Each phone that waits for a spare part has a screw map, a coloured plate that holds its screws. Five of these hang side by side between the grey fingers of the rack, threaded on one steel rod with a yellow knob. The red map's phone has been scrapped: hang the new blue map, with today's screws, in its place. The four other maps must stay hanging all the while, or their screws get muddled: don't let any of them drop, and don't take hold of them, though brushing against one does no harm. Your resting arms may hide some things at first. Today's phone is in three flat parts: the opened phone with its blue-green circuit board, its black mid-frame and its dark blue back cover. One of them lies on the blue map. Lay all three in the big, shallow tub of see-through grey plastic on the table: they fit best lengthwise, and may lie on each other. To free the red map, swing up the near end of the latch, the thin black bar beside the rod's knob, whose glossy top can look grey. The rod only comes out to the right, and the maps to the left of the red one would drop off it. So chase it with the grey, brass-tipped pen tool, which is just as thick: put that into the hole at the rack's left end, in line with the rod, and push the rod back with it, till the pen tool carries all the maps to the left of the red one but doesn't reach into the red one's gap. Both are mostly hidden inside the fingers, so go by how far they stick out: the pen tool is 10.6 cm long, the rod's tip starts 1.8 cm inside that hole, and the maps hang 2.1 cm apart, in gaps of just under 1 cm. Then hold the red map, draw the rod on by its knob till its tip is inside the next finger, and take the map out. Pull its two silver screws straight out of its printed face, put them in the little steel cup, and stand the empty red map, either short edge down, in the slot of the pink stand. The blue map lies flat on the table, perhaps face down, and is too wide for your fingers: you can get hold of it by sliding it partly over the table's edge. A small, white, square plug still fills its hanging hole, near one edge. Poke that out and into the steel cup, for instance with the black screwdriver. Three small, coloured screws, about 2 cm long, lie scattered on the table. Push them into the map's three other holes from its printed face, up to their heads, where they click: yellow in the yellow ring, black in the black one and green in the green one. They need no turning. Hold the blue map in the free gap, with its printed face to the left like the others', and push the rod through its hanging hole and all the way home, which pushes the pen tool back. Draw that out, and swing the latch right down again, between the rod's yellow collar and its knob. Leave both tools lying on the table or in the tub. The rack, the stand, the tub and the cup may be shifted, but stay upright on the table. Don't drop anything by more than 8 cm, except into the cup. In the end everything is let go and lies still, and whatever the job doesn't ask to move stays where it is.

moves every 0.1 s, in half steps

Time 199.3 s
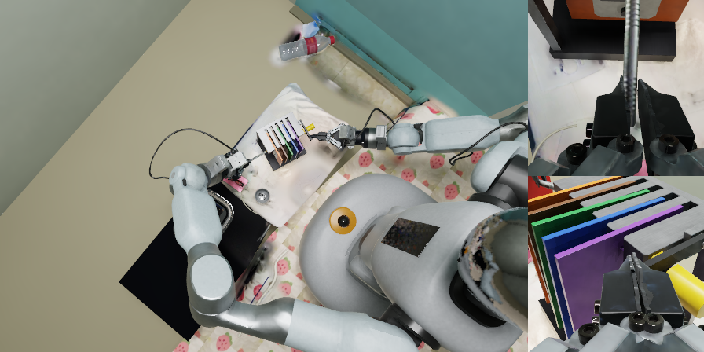C584 R539780313404527509511505599000e687714307 L490792295551582526546499411007e474676208

R506512498 L469508482
R504510498 L475510481
R504510498 L492492460498504498493
R506510498 L505474440496504500493
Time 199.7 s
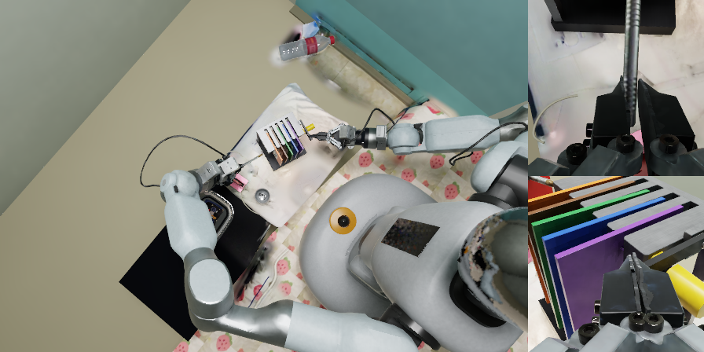C584 R539780313404527509511505599000e687714307 L483791289550583526546499411007e473675205

R506510498 L513470447
R504510498 L529484446496504504493
R504510498 L538496434492506508493
R506510498 L535496450494506504493
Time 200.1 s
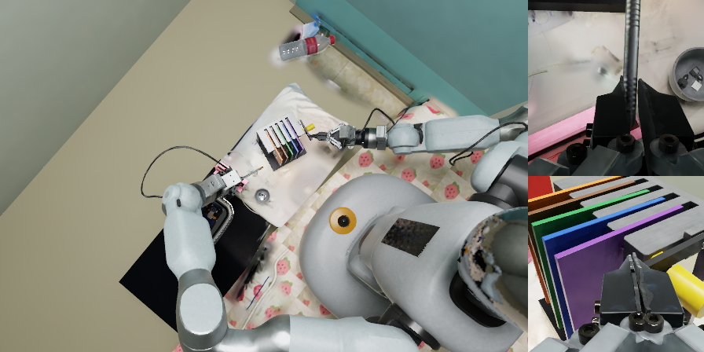C584 R539780313404527509511505599000e687714307 L485789279545586523546499411007e471667196

R506510498 L551518477496504502493
R504510498 L559542489496502502493
R504510498 L571548486494504500493
R510504497500498498540 L573550488494504502493
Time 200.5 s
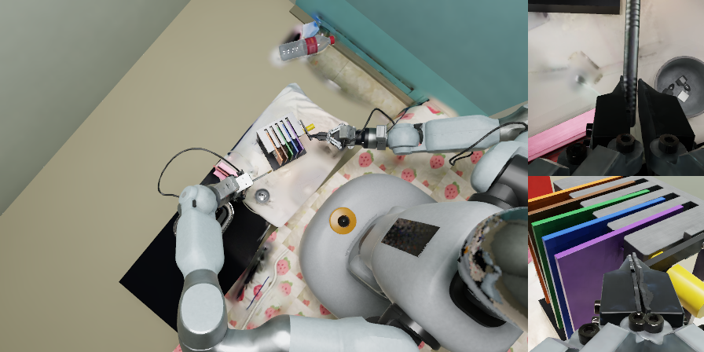C584 R539779313404527509511505599003e688714307 L493796277542589521546500411007e471667196

R516496497500498498540 L574550490e500528506
R518490495498498498540 L575550488496502500493e500532506
R529482484500508502525 L574548492496502500493
R537470478502518508512 L574546494496504500493
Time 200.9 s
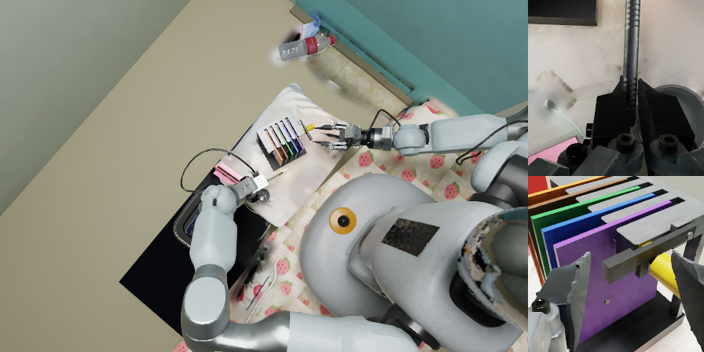C584 R544778313405527513515504599046e691710306 L504806277538590520546500411007e471672198

R542472466498518508505 L574548490496502500493
R540476468501520510500 L571550486496502500493
R538478470503522510500 L573548488496504500493
R534486468499522510500 L570544490496504500493
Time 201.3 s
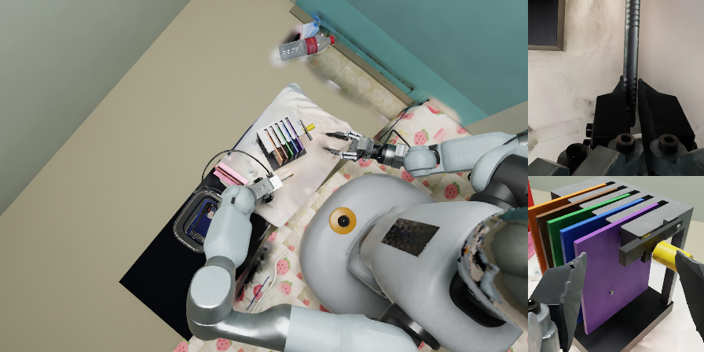C584 R552774307406521528529503596048e696708297 L514815276535592518547499412007e473677202

R521488477498514506500 L552528491
R519490483498510506500 L538526490
R517486485500510506500 L530530492498502500493
R517492485500512504500 L530532492
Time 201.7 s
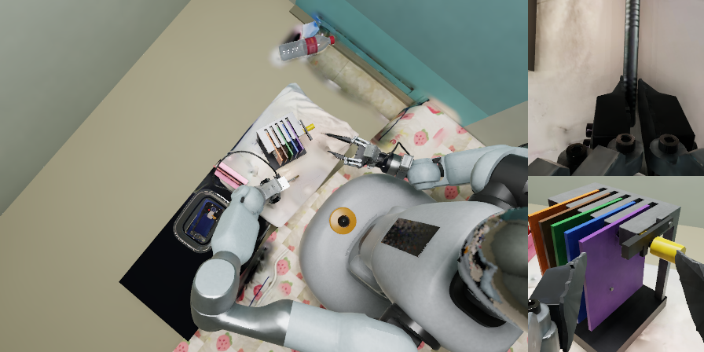C584 R556773304408518536537504593048e698709289 L519821275534592517546499411007e474681205

R513492487498510504500 L526524495
R511492489498508504500 L520520495
R509492489500506504500 L520516495
R507492490500504504500 L520516495
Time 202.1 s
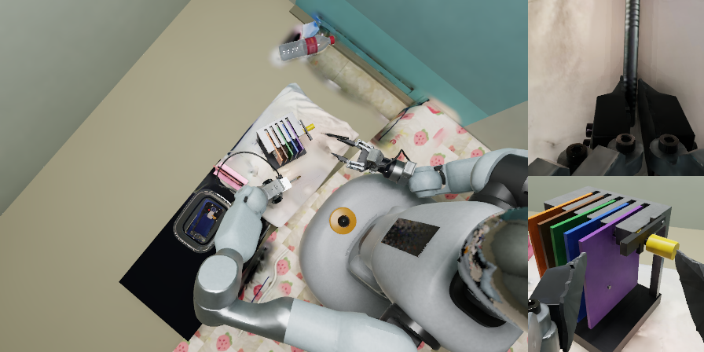C584 R558772302410516541542505591048e699709284 L521825275534592517546499411007e474684207

R508494492500504504500 L520516495
R508496494500506502500e504502470 L520514495
R508498494e504502472 L520510495
R504496498 L518506495498502498517
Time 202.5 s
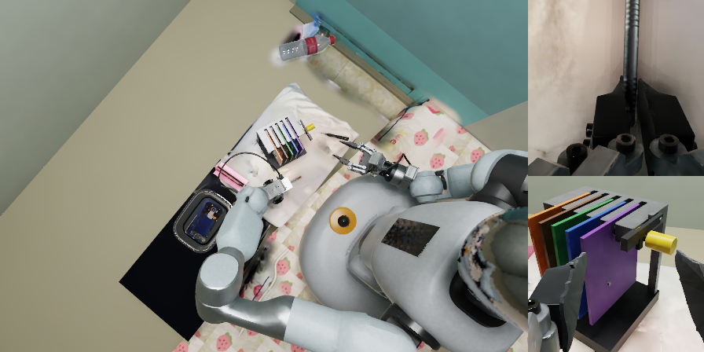C584 R560772301411516543544505590048e700710280 L521827275534593517546499411007e475686207

R498492502 L516504495498502498517
R496492502 L516502495500502498515
R498494500 L516500495500500498506
R498494500 L518500493
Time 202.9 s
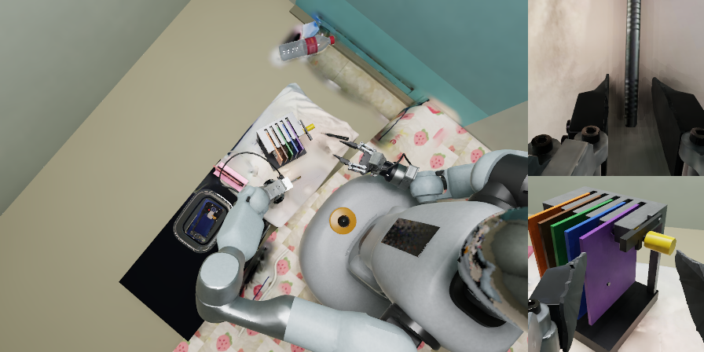C584 R560772301411516543544505589048e700709280 L521827275533593517547500412022e475686208

R498494500 L516500493
R498494500 L516500495
R498494500 L514500495
R498494500 L514500493
R498496502 L516500495
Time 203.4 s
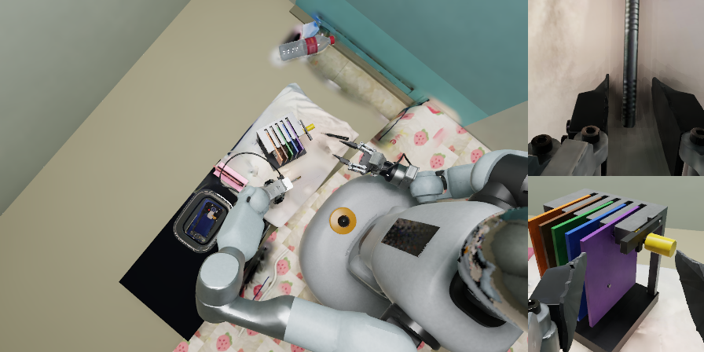C584 R560771301411515543544505589048e700709280 L522827275533593517547500412022e475686207

L516500495
L516500495
L516500495
L516500495
L512500495
L508500498
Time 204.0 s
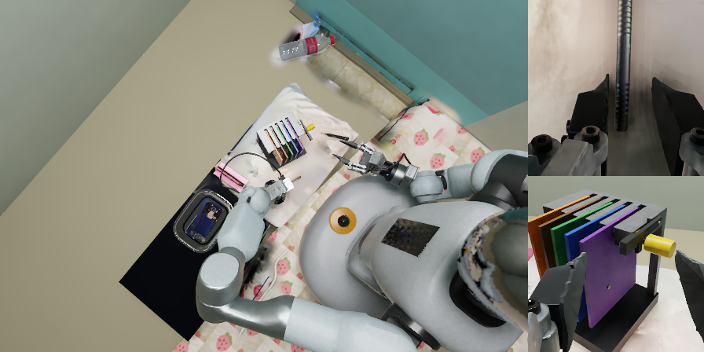C584 R560771301411515543544505589048e700709280 L523827274534593517547499412022e475686207

L506500500
L506500500
L506500500
L504500500
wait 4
L500486500
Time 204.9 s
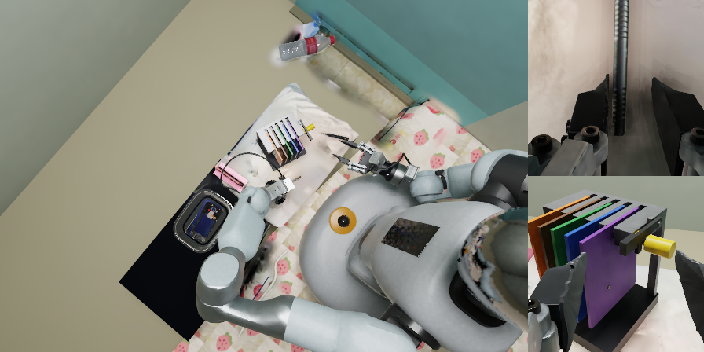C584 R560771301411515543544505589048e700709280 L524827274535592517546499411022e475685207

L500470500
L489434485500500500527
L482406467500500500527
L479398453500500500520
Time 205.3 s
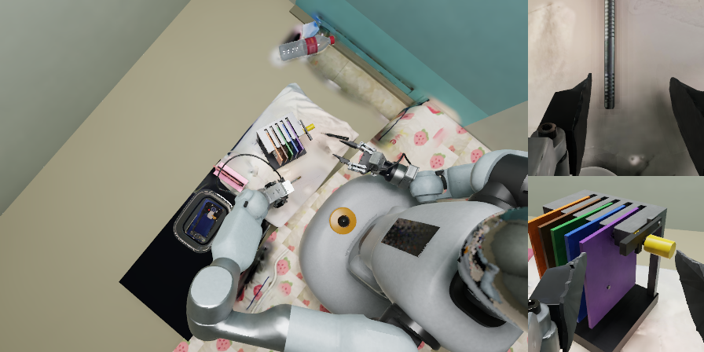C584 R560771301411515543544505589048e700709280 L522813270535592516546498411045e472676201

L485400445500502500507
L490440464
L497480488
hold
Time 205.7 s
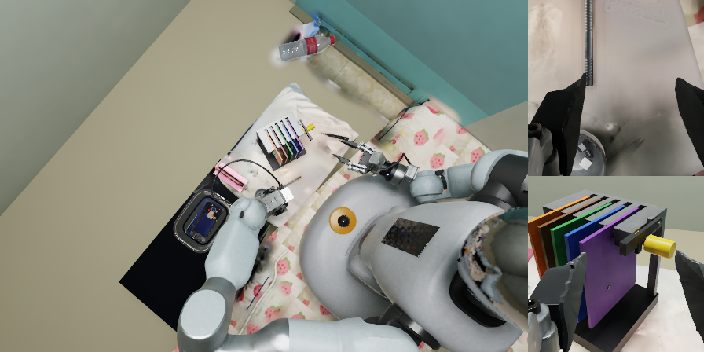C584 R560771301411515543544505589048e700709280 L521803264536592516545498411048e471667192

L496500498
L496500498
L496500498
L494500498
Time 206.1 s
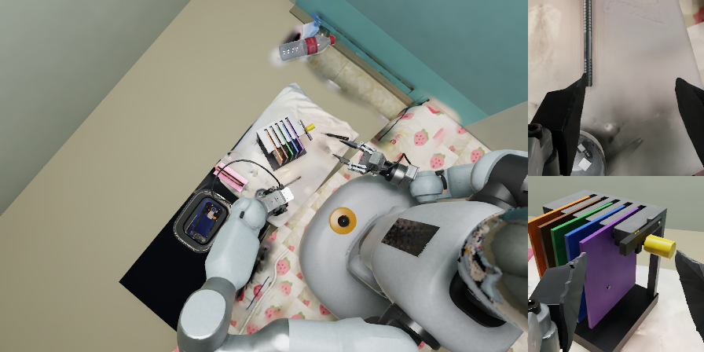C584 R560771301411515543544505589048e700709280 L521803264536592516545498411048e471667192

L494500498
L494500500
L494500500
L494500500
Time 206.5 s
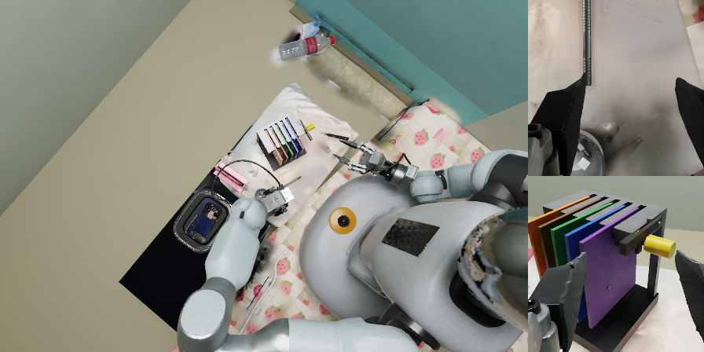C584 R560771301411515543544505589048e700709280 L521804264536592516545498411048e471667192

L494500500
L494500500
L496500500
L496500502
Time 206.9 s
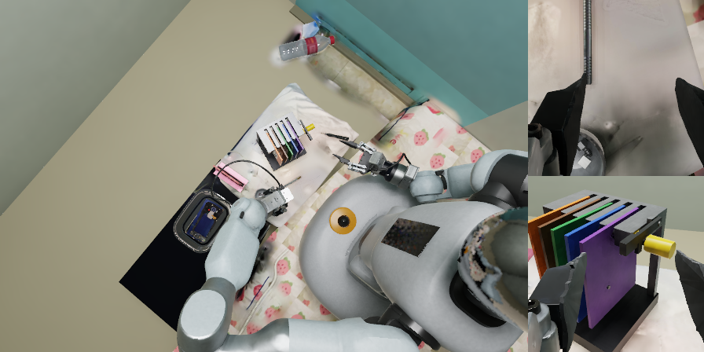C584 R560771301411515543544505589048e700709280 L521804264535592516545498411048e471667192

hold
hold
hold
hold
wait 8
done
